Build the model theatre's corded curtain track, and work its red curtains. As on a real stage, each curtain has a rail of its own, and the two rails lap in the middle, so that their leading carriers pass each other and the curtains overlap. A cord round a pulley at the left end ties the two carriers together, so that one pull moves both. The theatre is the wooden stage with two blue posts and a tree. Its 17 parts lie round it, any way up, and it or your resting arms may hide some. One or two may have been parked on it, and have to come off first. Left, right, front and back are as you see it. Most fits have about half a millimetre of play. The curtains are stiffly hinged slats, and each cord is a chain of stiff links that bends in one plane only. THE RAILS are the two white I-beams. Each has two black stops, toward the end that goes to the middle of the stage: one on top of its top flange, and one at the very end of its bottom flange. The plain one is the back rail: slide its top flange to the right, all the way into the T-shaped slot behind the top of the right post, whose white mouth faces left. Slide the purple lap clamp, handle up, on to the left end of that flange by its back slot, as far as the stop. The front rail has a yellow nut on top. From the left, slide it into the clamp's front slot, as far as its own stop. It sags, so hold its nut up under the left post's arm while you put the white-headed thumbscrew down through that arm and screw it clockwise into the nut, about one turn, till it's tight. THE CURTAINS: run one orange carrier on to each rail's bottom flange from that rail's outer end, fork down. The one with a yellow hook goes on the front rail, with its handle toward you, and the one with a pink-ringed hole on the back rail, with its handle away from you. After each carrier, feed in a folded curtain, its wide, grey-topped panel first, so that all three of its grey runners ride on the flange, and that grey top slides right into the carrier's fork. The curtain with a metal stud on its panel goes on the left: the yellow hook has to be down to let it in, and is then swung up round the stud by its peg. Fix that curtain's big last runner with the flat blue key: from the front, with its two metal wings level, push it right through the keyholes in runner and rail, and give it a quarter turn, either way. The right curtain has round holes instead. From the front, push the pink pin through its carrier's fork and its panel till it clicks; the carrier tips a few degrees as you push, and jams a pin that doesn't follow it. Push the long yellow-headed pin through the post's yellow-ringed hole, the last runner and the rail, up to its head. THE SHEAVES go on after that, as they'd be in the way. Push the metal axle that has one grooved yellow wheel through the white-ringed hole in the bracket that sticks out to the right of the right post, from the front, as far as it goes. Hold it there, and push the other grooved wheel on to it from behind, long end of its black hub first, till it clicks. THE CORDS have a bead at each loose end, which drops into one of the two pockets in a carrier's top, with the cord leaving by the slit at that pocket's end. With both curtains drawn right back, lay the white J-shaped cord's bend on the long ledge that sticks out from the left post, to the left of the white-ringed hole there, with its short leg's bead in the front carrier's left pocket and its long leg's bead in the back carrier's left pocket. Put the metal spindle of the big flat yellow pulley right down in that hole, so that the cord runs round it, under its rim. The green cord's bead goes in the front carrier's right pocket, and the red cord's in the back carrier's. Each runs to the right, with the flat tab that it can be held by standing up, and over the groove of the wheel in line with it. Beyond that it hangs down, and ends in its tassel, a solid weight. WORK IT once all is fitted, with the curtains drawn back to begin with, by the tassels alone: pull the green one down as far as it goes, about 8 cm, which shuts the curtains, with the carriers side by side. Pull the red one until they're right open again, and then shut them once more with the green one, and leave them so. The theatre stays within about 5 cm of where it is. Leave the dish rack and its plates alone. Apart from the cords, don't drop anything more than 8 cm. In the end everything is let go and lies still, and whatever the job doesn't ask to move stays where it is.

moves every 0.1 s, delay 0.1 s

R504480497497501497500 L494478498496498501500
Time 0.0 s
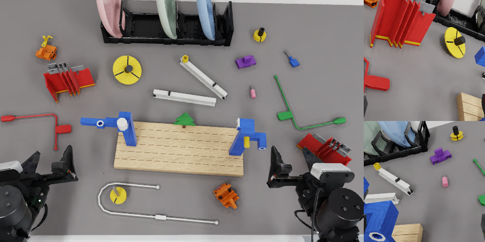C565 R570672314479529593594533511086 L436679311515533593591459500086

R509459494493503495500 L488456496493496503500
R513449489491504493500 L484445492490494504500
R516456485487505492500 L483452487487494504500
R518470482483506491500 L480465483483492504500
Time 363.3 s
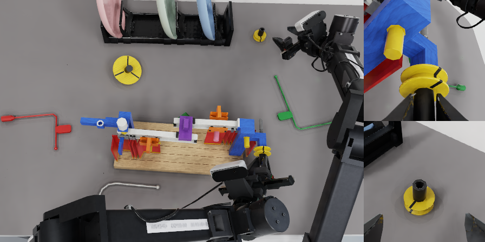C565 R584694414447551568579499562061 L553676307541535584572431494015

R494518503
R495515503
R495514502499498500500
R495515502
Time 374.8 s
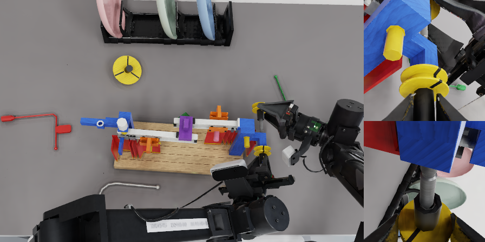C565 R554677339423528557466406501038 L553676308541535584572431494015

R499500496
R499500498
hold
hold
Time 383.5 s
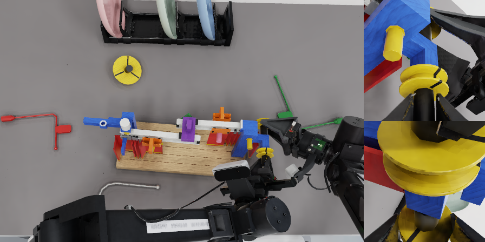C565 R555677329425532558462407503038 L555676306543536582572431493015

R498499495 L496498506501497500490
R498499496 L496498506501497500490
R498499496 L496498506501497500490
R498499496 L496498506502497500490
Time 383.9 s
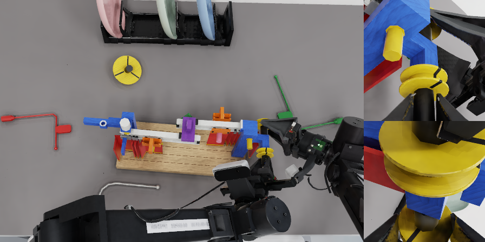C565 R555677329425533558462408503038 L555675306543537582572431492015

R498499496 L496498507502497500490
R498499496 L496498507501497500490
R498499496 L496498506501497499490
R498499496 L496498506501497499490
R498499496 L496498507501497499490
R498499496499498502490 L496498506501497499490
R498499496 L496498506501497499490
R498499496 L496498506501497499490
R498499496499498502490 L496498507501497499490
R498499496499498502490 L496498506501497499490
R497499495 L496498507501497499490
R497499495499499503490 L496498507501497499490
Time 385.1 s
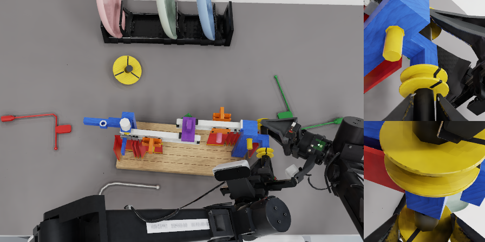C565 R555677329425533558461408502038 L555676306543537582572431492015

R497500495 L496497508500497499490
R496500494498500503490 L496497508500496499490
R498499497499501501490 L497498505500497500490
R500499499500501500490 L498499503500498499490
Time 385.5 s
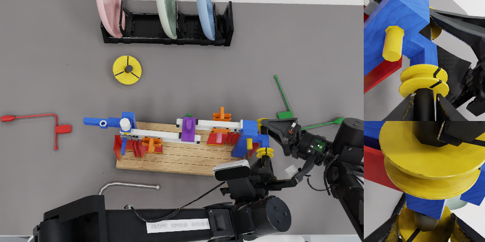C565 R556677329426532560461408502038 L555675306543537582573432492015

R501498502 L500499501499499499490
R503498504501501499490 L501500499
R503498503
R503498503
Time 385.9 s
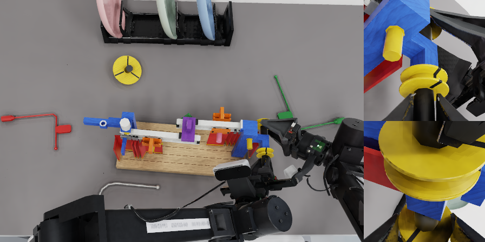C565 R555677329427532560462408503038 L555675306543538582573432493015

R503497503
R503497503
R503498503
R503498503
R503498503
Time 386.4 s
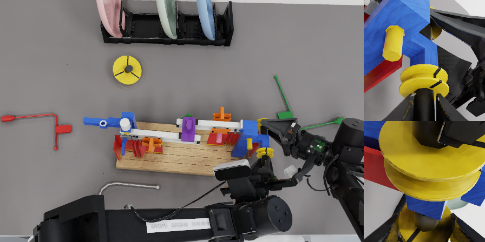C565 R555677329427533560461408503038 L555675306543538582573432493015

R503498503
R503499503
R503499503
R502499502
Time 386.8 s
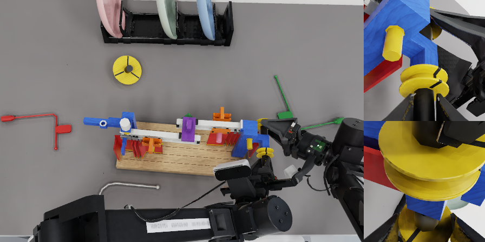C565 R556677329427533560461408503038 L555675306543538582573432493015

R502499502
R502499502
R502499502
R502499502
R501499502
R501499502
R501499502
R501499502
R501499502
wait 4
R501500501500501500514
R501500501500501500512
R501500500501500500509
R500505498
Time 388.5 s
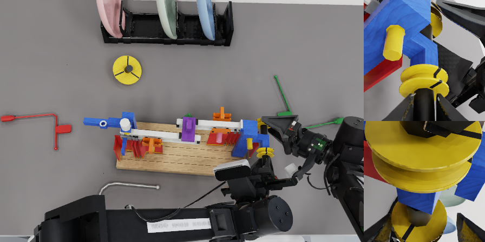C565 R556676330427532561461408501049 L555675307543538582572431494015

R499504498
R499504498
R500504498
R500504498
R506500492
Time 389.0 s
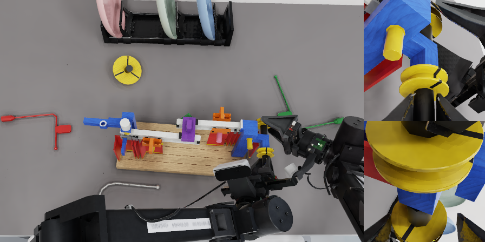C565 R556676330427532560461408501049 L555675307543538582572431494015

R513496486
R521491481499499500500 L500500500500501500514
R526489478 L500500500500501500511
R517493483 L500500499500501500508
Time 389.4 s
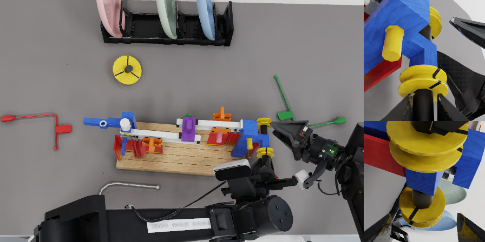C565 R562674325427532561461408502049 L555675307543537582571430494021

R504498490 L498504498
R500499497 L498504498
L495501493
L493498487
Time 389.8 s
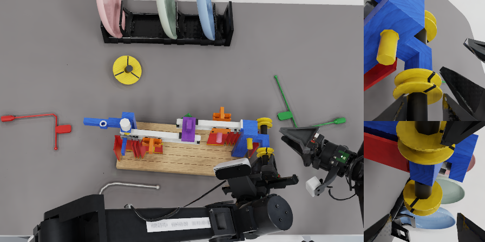C565 R565673322426532559461408502049 L555674307543536583571430494025

L493497485499500503500
L494498483499501504500
L492500485499504508500
L491499485500506511500
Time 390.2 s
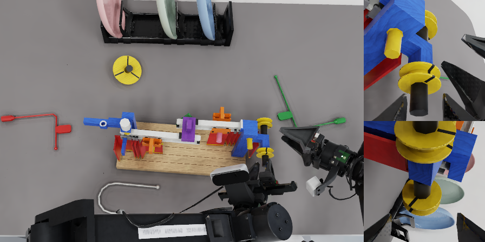C565 R565672322426532559461408502049 L552672303543538582573432493025

L494502489500508514500
L497507492499510516500
L497508495499511516500
L497505496499510515500
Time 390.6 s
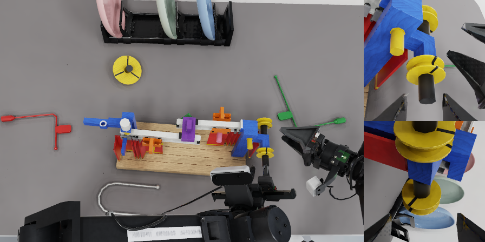C565 R565672322426532559461408502049 L550671300543544579582445486025

L497504495499511515500
L496505494499511515500
L494505495499512516500
L493504494498513517500
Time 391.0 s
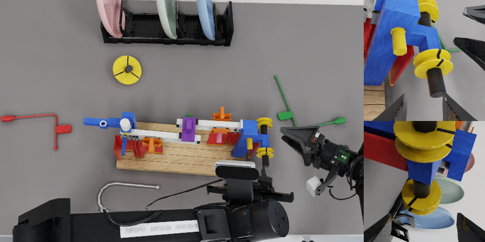C565 R565672322426532559461408502049 L548672300543552573588460476025

L492504493498514518500
L491505492498515518500
L490505492498515518500
L489504492497515517500
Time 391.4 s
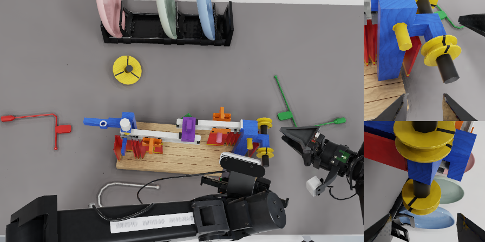C565 R565672322426532559461408502049 L545672299542563565590478463025

L488503491497515516500
L487504490497515516500
L486504489496516516500
L485503488496516515500
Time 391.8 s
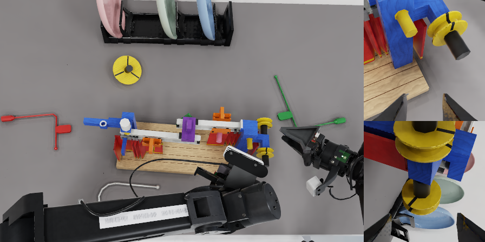C565 R565672322426532559461408502049 L541673297539573556585495447025

L484502488495517514500
L483503487495517514500
L482505487495517514500
L481507487495517514500
